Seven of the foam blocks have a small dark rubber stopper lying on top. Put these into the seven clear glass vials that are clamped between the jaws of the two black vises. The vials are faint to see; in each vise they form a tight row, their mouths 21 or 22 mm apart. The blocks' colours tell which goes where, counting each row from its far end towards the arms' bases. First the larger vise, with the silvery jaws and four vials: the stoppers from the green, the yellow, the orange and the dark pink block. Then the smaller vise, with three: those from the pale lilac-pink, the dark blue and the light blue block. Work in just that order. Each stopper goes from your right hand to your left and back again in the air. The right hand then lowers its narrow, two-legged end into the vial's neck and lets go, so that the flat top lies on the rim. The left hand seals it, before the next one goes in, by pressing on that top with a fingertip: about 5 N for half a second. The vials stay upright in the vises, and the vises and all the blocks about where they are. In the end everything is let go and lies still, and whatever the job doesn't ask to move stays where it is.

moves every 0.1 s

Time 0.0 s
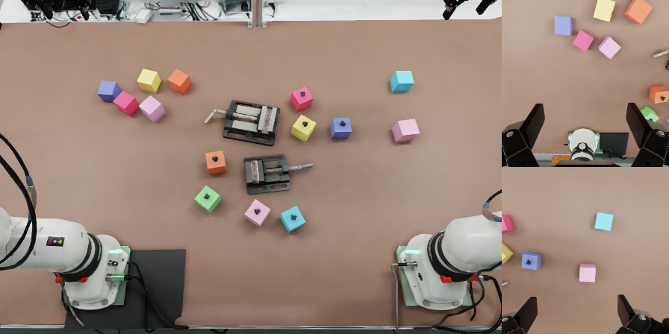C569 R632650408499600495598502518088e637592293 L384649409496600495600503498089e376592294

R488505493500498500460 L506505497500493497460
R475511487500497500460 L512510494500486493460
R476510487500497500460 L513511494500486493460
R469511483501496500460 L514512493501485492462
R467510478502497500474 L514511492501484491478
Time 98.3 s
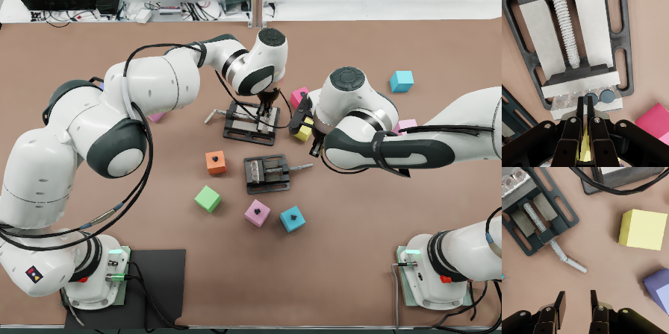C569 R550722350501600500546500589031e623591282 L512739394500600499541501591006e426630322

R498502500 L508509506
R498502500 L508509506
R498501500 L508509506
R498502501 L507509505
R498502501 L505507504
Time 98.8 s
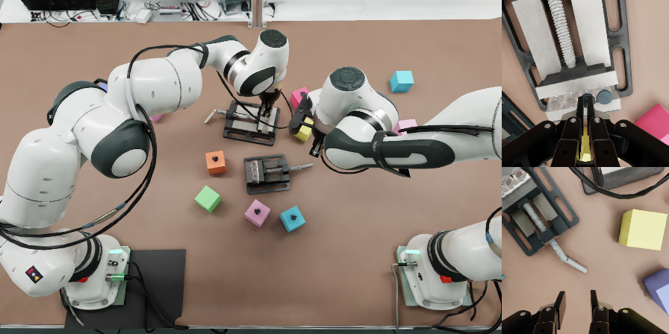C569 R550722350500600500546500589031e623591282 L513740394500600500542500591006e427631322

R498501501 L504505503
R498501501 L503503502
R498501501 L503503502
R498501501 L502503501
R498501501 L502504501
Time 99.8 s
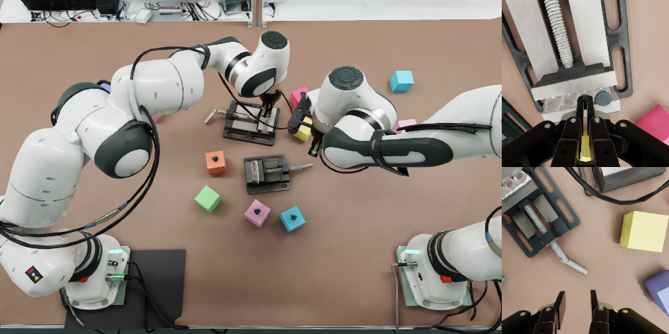C569 R550722351500600499546500589031e623591283 L514742395500600500542500591006e427633323

L501502501
L501502501
L501502501
L501502501
L501502501
L501502501
L501502501
L501502501
L501502501
L501502501
L501502501
L501502501
L501502501
L501502501
L501502501
L501502501
L501502501
L501502501
L501502501
L501502501
L501496501
L501490501
L495476501500500500525
L488463500499500500525
L481450498499500501523
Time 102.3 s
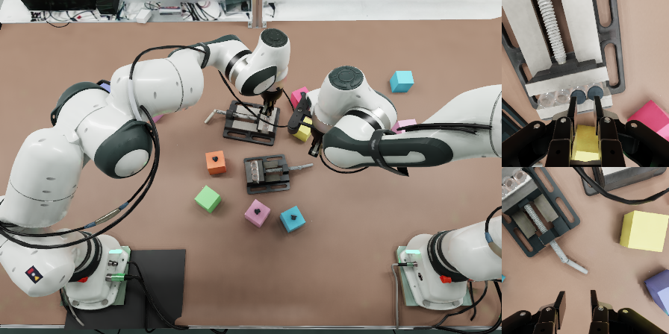C569 R550723350500600499546500589031e623591283 L515740396501600501541498591022e427633323

L480455496498500502510
L465461494497501503500
L452470493496501503500
L440476494496501503500
L447480491496502502500
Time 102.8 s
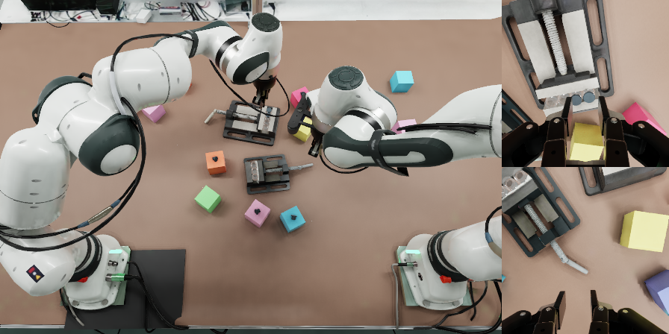C569 R550723350500600499546500589031e623591283 L508730401501600503540497592032e422626322

R491500500 L446480489496502501500
R481500500 L446481487497502501500
R472501500 L442482486497502500500
R475502501 L451484485497502500500
R466505501 L451482482497503498500
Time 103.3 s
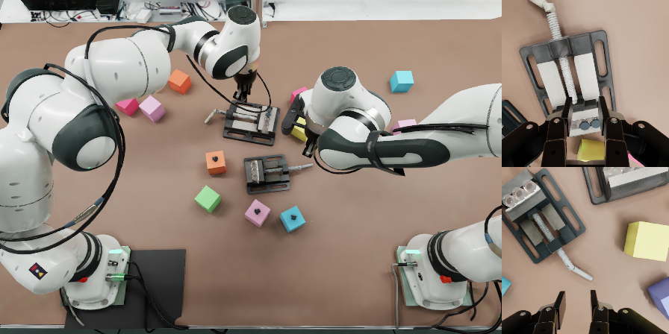C569 R544721350500600500545500589031e622592285 L493727403500600503540497592032e415617320

R459506502 L452480478497504496500
R454506502 L452479476496505495500
R448507502 L457479473496506491500
R445507502 L463480472496508487500
R444507503 L468481471497509485500
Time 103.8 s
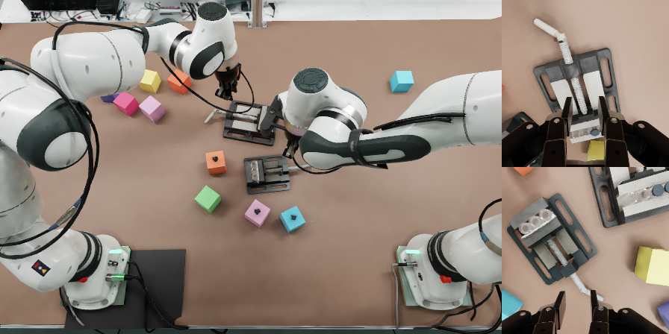C569 R529721349500600501545499589031e616595293 L482723403508600503545494589032e406609316

R457507503 L475485472497507488500
R457506503 L476485472498507488500
R455506503 L479485472499508487500
R450505503 L479484473499510485500
R459504502 L479486475499508488500
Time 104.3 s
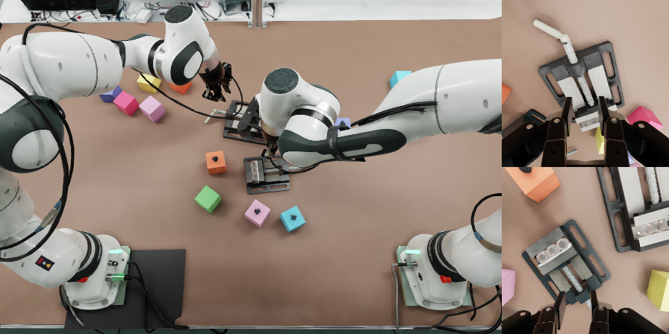C569 R515722349500600500545500589031e610600301 L477721401524597502551485585032e399604313

R457505503 L477485475499508488500
R455506504 L478484475500508487500
R449505505 L478483474501509485500
R458506505 L480485476501507489500
R456506505 L479485476502507488500
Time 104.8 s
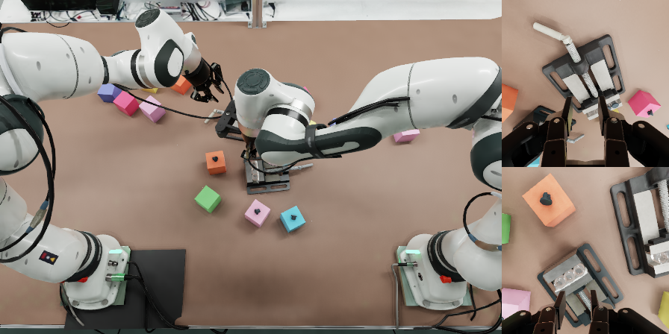C569 R501722349501600499544500590031e602607307 L471719399538593501555476580032e393600310

R454507505 L481484475502507487500
R449506505 L480483475503508485500
R458505505 L482486477502507489500
R455506505 L481485477503507488500
R454507506 L483484476504507487500
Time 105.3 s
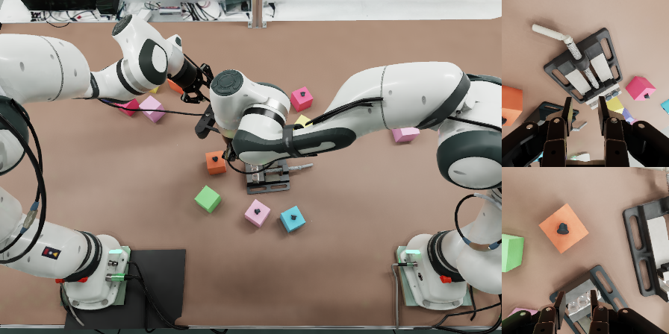C569 R487723348501600499544500590031e593615311 L467718398551586502557465575032e389598307

R452506506 L484483475504508486500
R457506505 L484484475503507488500
R465513506 L486483475502506488500
R473518506 L489482475502506489500
R479520507 L491482476502506489500
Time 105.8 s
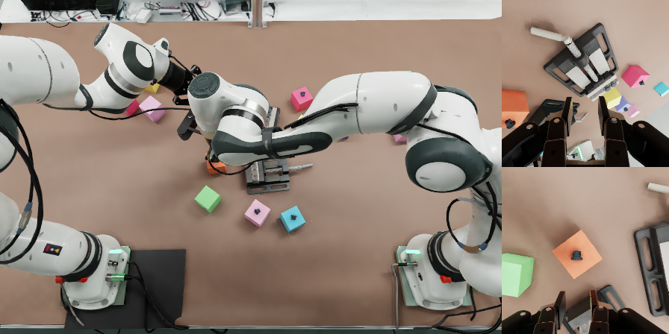C569 R476725348501600499544501590031e585624312 L462717397561580502556455570032e386597305

R483519507 L493482476502505490500
R486516506 L494482477501505491500
R487513505501503501500 L495482478501504492500
R488511505501503501500 L496482479501504492500
R488510505 L496482479501504492500
